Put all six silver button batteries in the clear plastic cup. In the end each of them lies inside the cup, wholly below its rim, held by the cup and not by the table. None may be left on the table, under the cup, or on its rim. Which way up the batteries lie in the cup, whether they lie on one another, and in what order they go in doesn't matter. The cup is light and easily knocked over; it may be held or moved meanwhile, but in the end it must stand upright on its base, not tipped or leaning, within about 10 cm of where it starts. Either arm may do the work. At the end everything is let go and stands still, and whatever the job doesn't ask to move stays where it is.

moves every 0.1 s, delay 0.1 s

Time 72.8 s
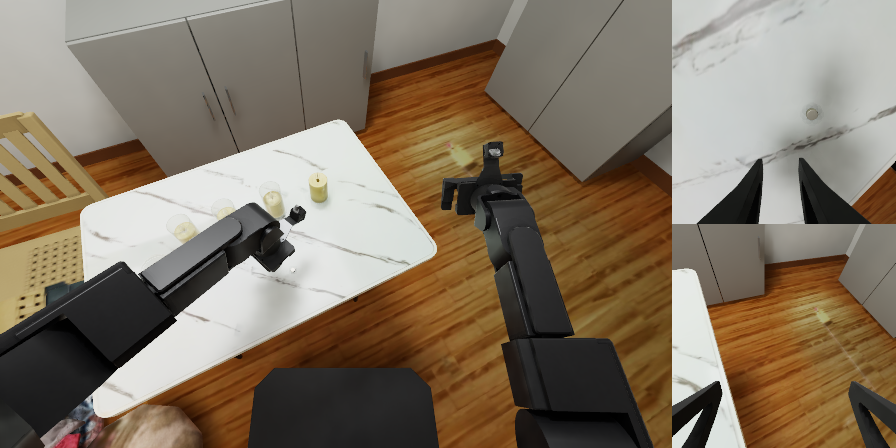C560 R572627352506553584599488500099e579604234 L468659316501600502576501435026e414588261

L509512498498496501500
L510512498499497500500
L511509498499498500500
L507508498
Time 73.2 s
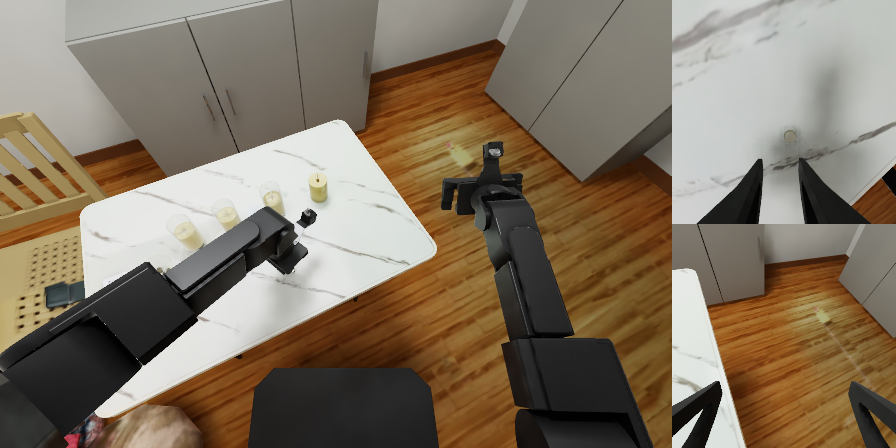C560 R572627352506553584599488500099e579604234 L472662316500600501579500439026e419590262

L505507498499499500500e504499506
L503506499499498500500e502498506
L501506500
L500508500499498500500
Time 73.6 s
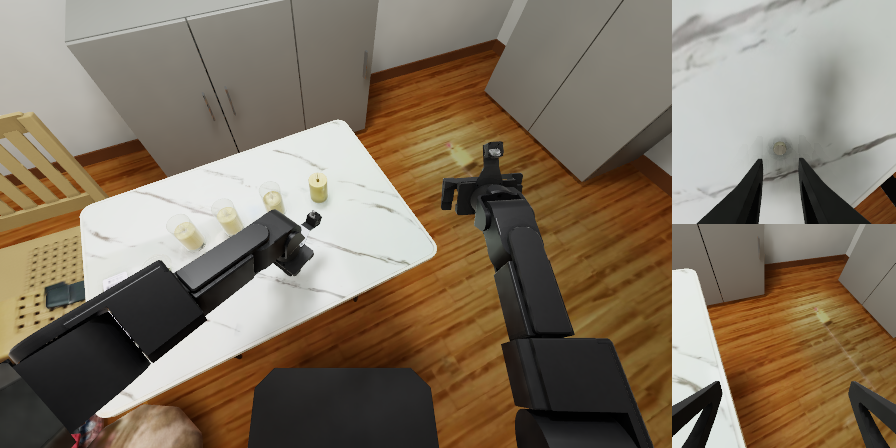C560 R572627352506553584599488500099e579604234 L473665316500600501580501440026e421591263

L503508498
L503505498
L501502498
hold
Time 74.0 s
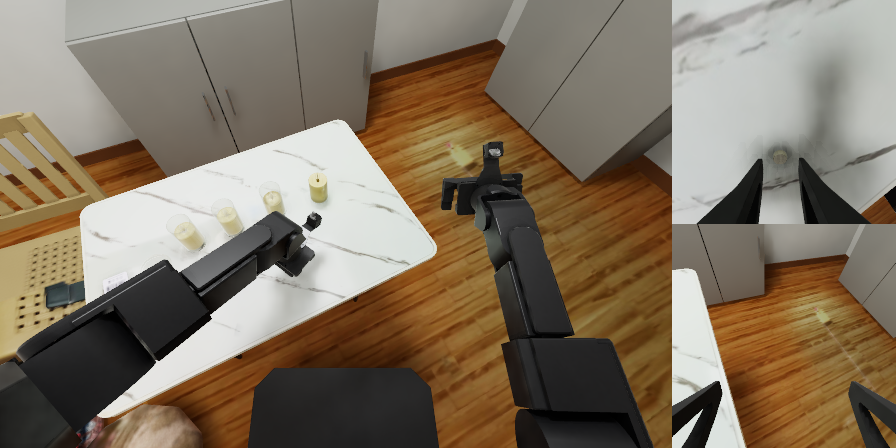C560 R572627352506553584599488500099e579604234 L474666316500600500581500441026e422591264

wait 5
L500502499
L500504499
L500506498
L501507498
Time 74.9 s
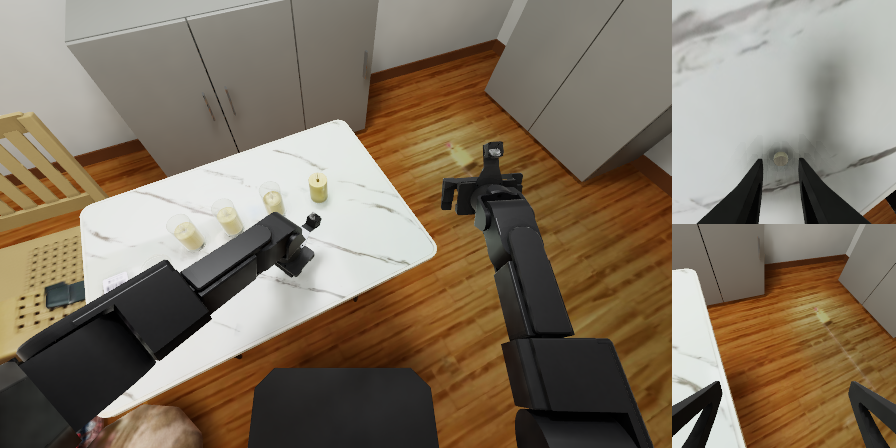C560 R572627352506553584599488500099e579604234 L474668316500600500581500441026e422591264

L501506498
L500505498
L500503499500500500495
L501502499500500500495
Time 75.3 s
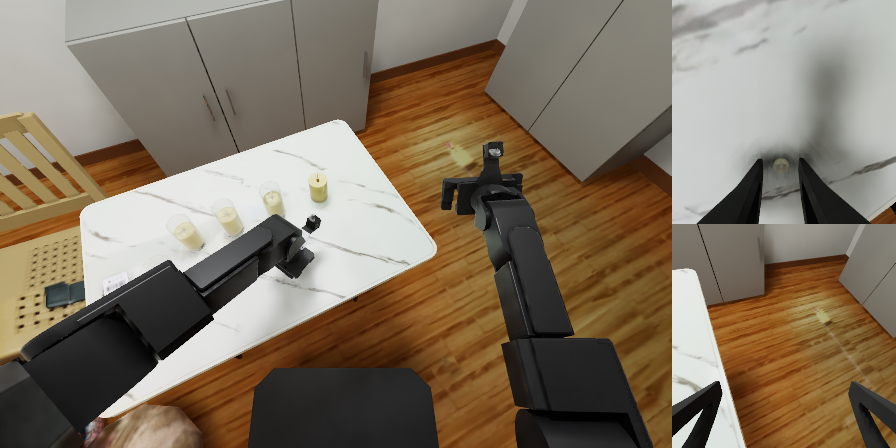C560 R572627352506553584599488500099e579604234 L474669316500600500581500442025e423591264

L502501499500500500490
L501501499500500500490
L501501498500500500491
L500501498500500501493
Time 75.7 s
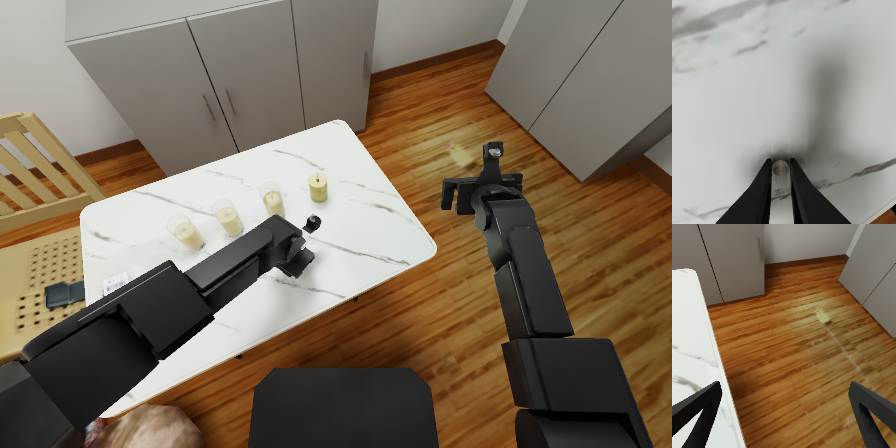C560 R572627352506553584599488500099e579604234 L474669316500600500581500442012e423591264

L501501498499500500495
L501501498499501500495
L500501499500501500495
L500501499500500500495
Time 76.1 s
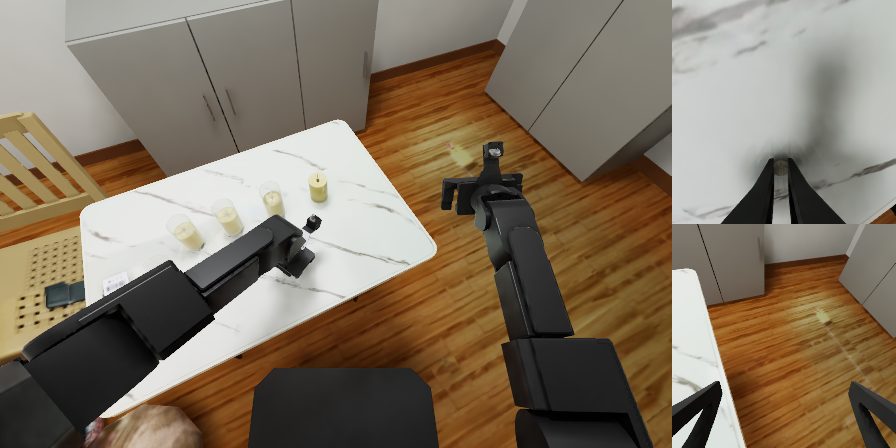C560 R572627352506553584599488500099e579604234 L474669316500600500581500442010e423591264

L499494499500500501505
L500488498
L492479499501503500500
L484472500502506499500
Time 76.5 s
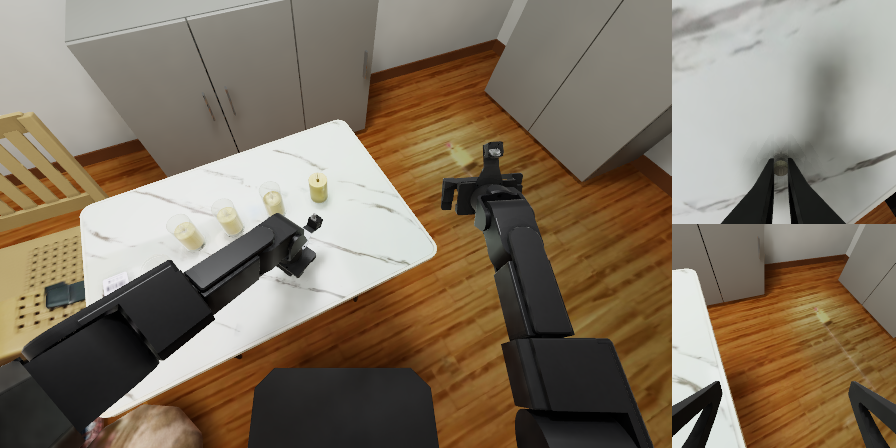C560 R572627352506553584599488500099e579604234 L476666315501600500580499440010e420590264

L466476500502506500500e463481497
L459481501503506501500e461479497
L459483503504507502500
L463484502503506500500
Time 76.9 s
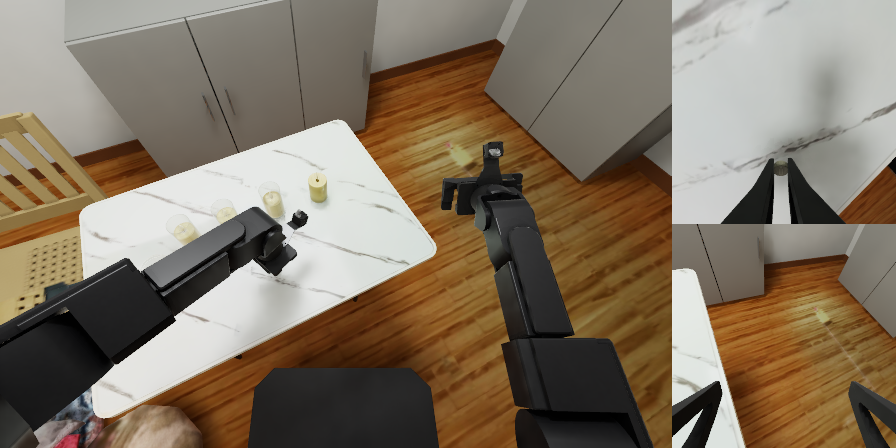C560 R572627352506553584599488500099e579604234 L462659314500600501575501433010e409584262

L463485501503506500500
L460486503503506501500
L458487503502506501500
L458488504503505501500
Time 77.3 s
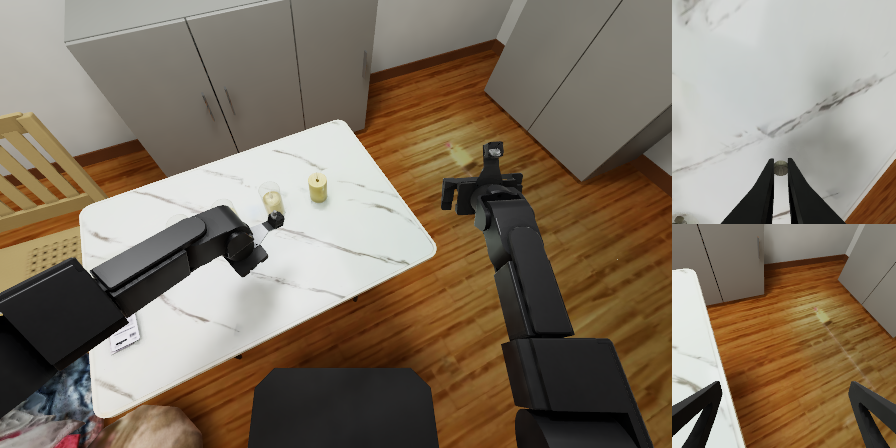C560 R572627352506553584599488500099e579604234 L451656313501600502568501427010e400578259

L458488504503505502500
L458490502503506502500
L459490503503505501500
L456491502502505502500
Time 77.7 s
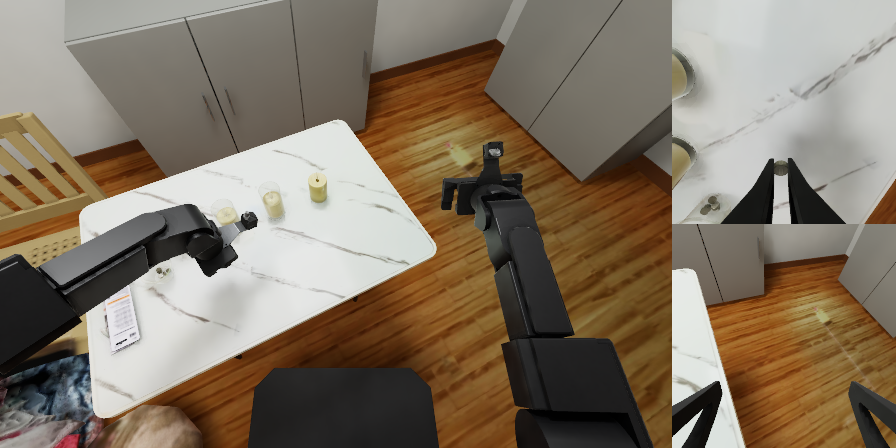C560 R572627352506553584599488500099e579604234 L436653313502600506560503420010e390570257

L454493503502505502500
L452494503503504502500
L451496501502504503500
L451498499501505504500
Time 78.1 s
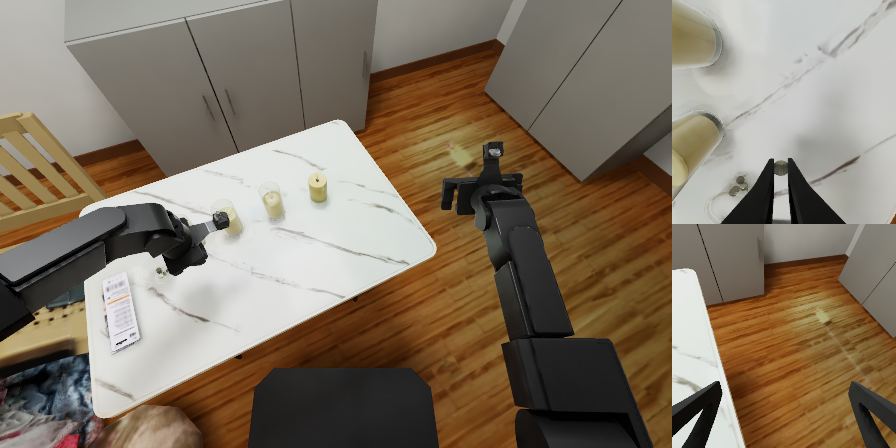C560 R572627352506553584599488500099e579604234 L422651313505600508553505415010e384563255

L454499501502505504500
L458499500501504503500
L467499499500502503500
L471500500501501503500
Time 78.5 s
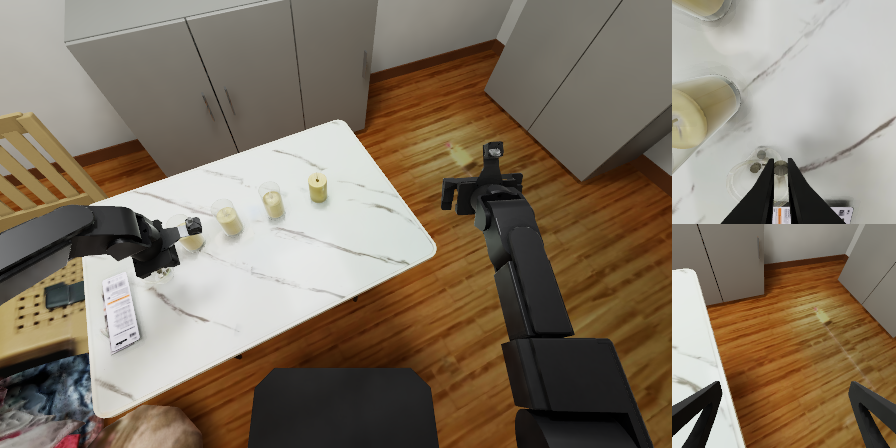C560 R572627352506553584599488500099e579604234 L409652313504599510547507412010e381558254

L476500500501502502500
L475500499500501502500
L476499501501501502500
L479499501501501503500
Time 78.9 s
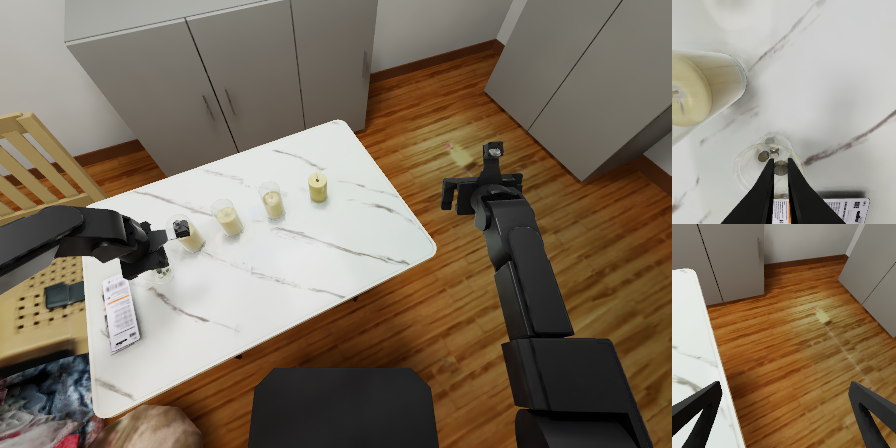C560 R572627352506553584599488500099e579604234 L404653313505599511544508410010e380556254

L482499499
L485500500
L485501500500501502500
L486503500
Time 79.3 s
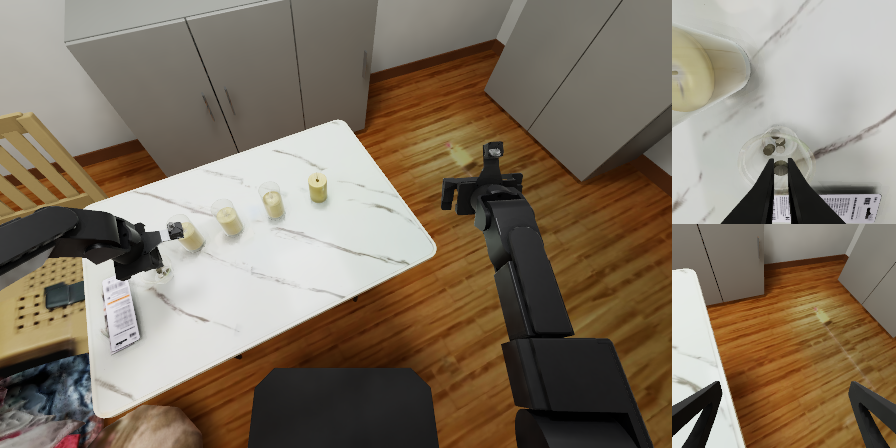C560 R572627352506553584599488500099e579604234 L401654313504599511542508410010e380556254

L488502501501501502500
L492500500
L495498500
L496498501
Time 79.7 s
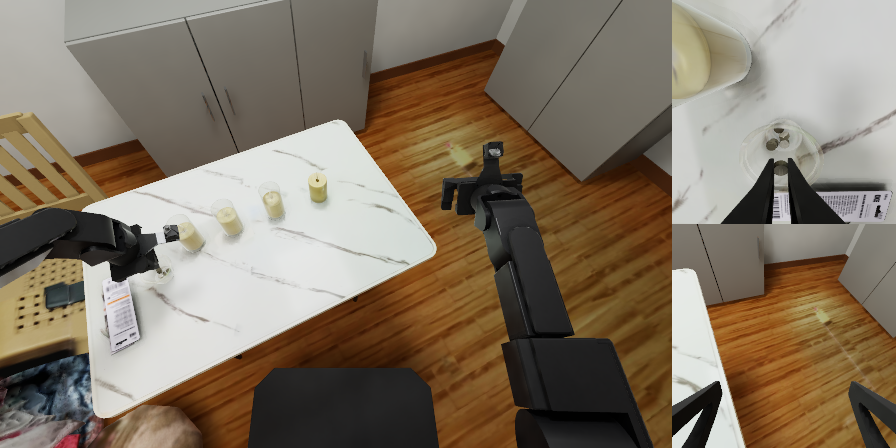C560 R572627352506553584599488500099e579604234 L399655313504599512541509409010e380556254

L497498500
L496498501
L496498501
L496498500
L496498501
L496498501
L496498500
L495498501
L496498501
L496498501
L494500501
L494502500
L495507500
L495510500
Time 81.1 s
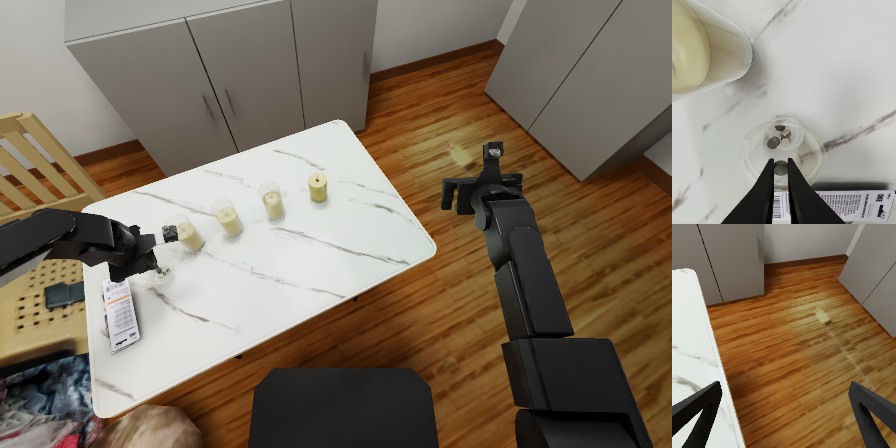C560 R572627352506553584599488500099e579604234 L398656313503599512541510409010e380556255

L497513500
L502513501
L502510501
L500507501
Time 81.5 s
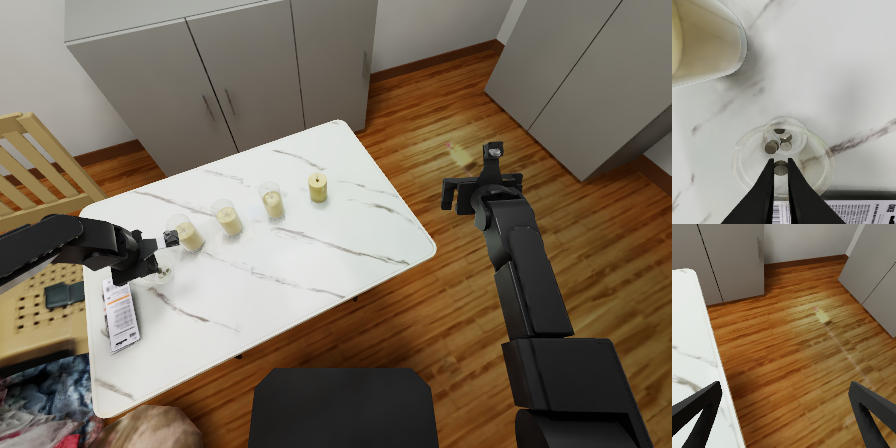C560 R572627352506553584599488500099e579604234 L397661312503599512541510409010e381558256

L499503501500500500514
L500501501500500500507
L501500502
L502500502
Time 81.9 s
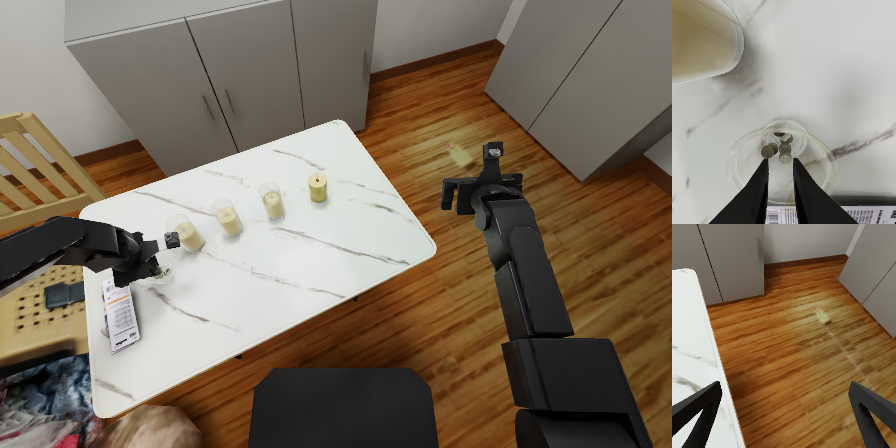C560 R572627352506553584599488500099e579604234 L396662312503599512542509410018e382558256

L502500502
L502500502
L502491502
L501482501
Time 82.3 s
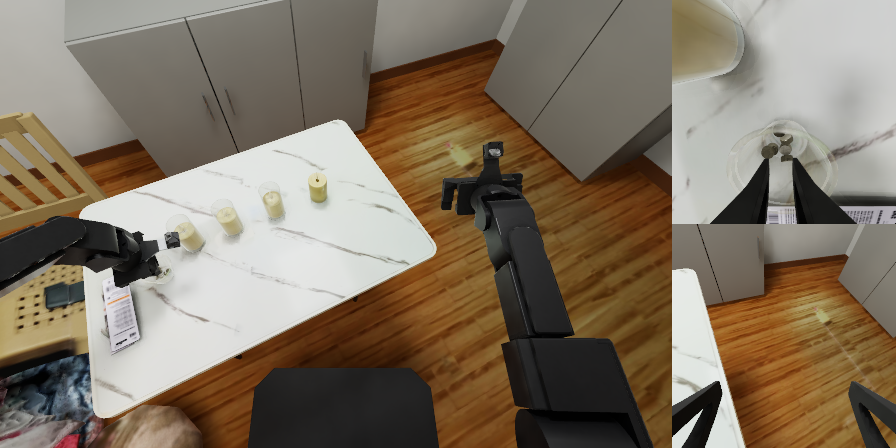C560 R572627352506553584599488500099e579604234 L396662312502599511542509410017e382558256

L503470502
L499463500
L500459491502500500540
L508458480502501500540
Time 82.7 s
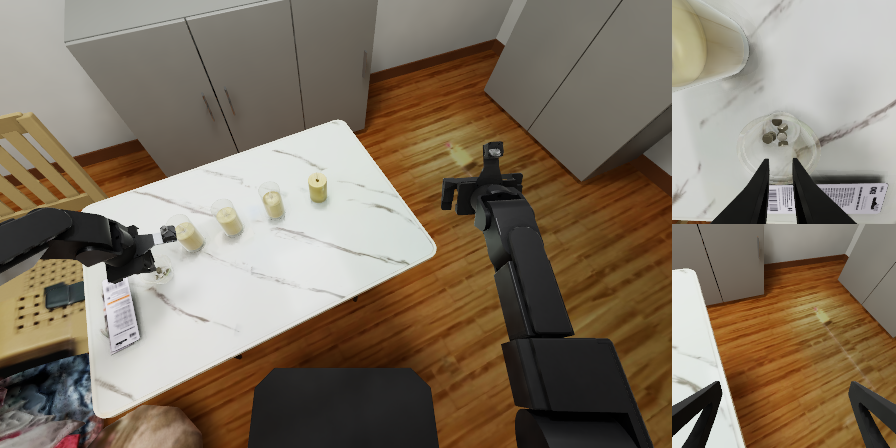C560 R572627352506553584599488500099e579604234 L398650312502599511543509410030e378553252

L512473475501502500530
L512490475499503499511
L510497482
L507496485
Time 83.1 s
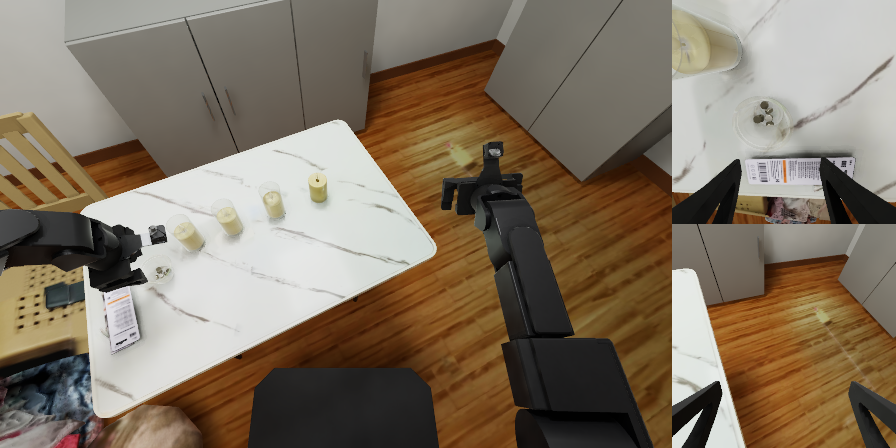C560 R572627352506553584599488500099e579604234 L401643306502599512541510409059e373547247

L501496486
L498497488
L500498489
L502498488
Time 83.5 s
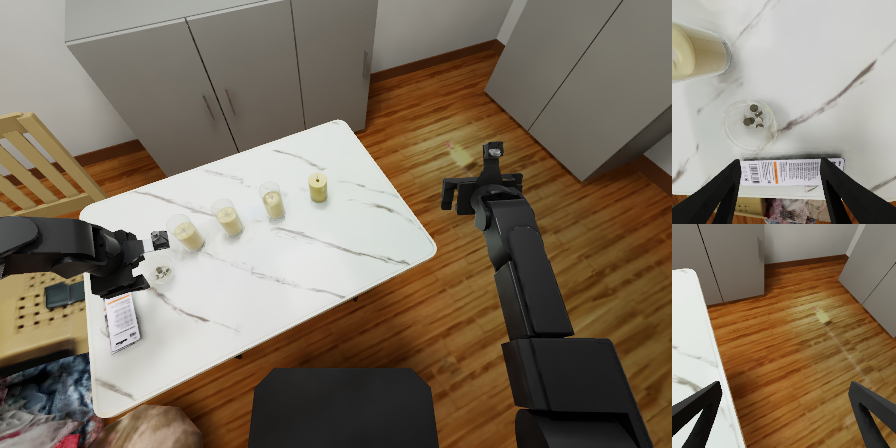C560 R572627352506553584599488500099e579604234 L403643303503599513541510409059e373546245

L501498487
L500498489
L499498492
L498499493
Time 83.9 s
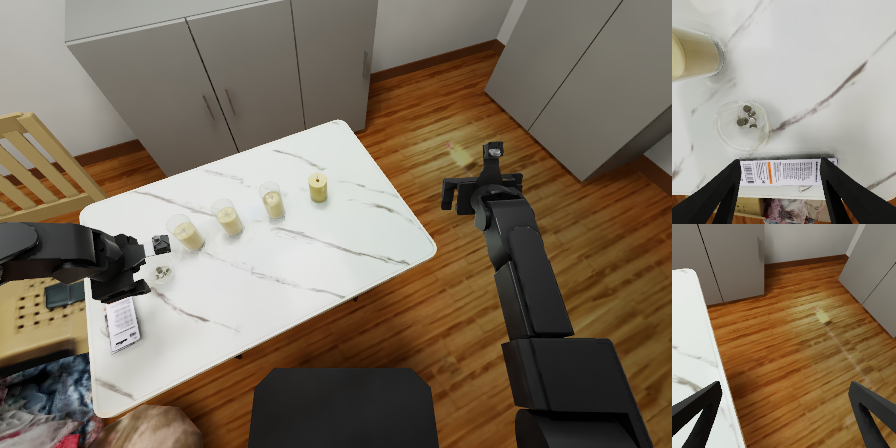C560 R572627352506553584599488500099e579604234 L404643301503599512540510409059e372546244

L497499494
L497499494
L497499494
L497498494
L497499494
L497499494
L497499494
L497499494
L497499494
L498499496
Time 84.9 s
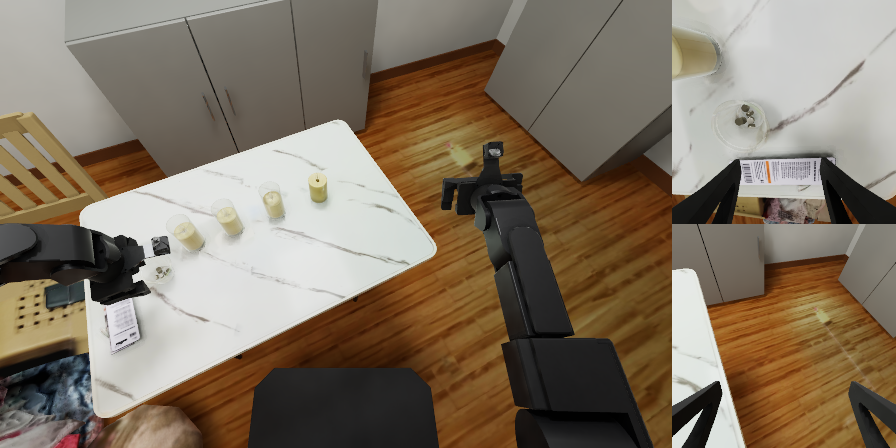C560 R572627352506553584599488500099e579604234 L403643299503599512541510409059e372545244

hold
hold
hold
hold
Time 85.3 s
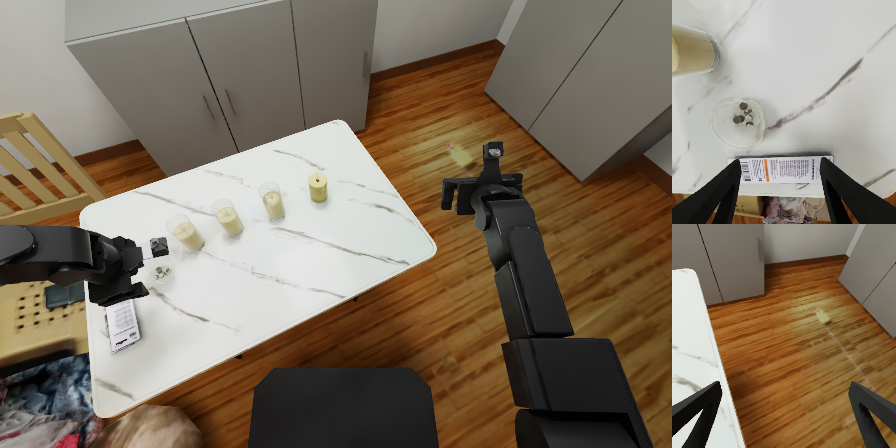C560 R572627352506553584599488500099e579604234 L403642299503599512541510409059e372545243

hold
hold
hold
hold
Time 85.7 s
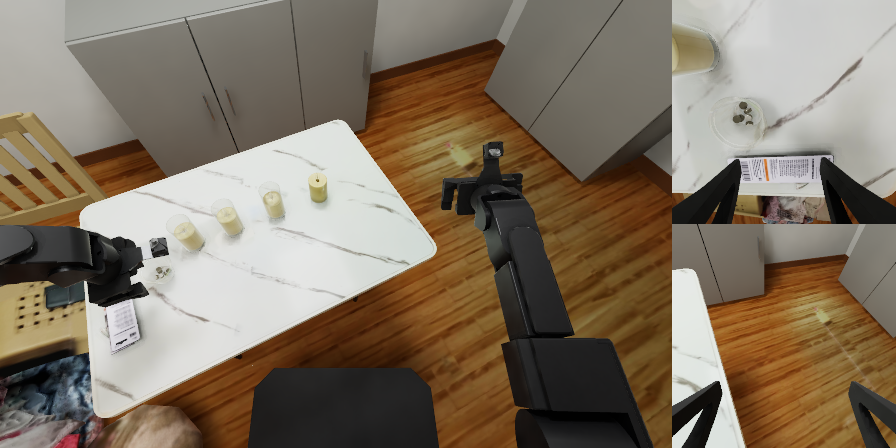C560 R572627352506553584599488500099e579604234 L403642299503599512541510409059e372545243

hold
hold
hold
hold
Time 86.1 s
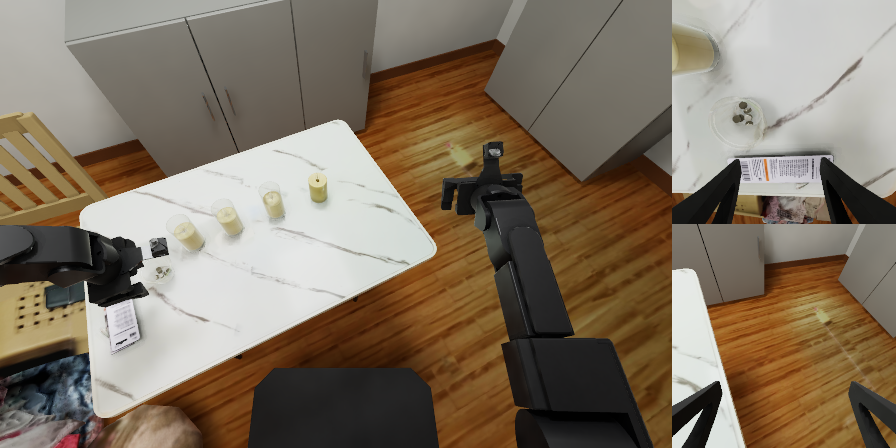C560 R572627352506553584599488500099e579604234 L403642299503599512541510409059e372545243

hold
hold
hold
hold
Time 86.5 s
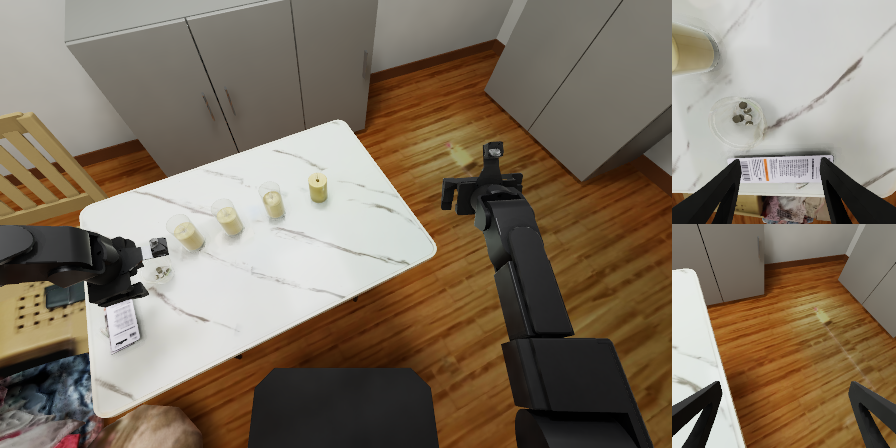C560 R572627352506553584599488500099e579604234 L403642299503599512541510409059e372545243

done
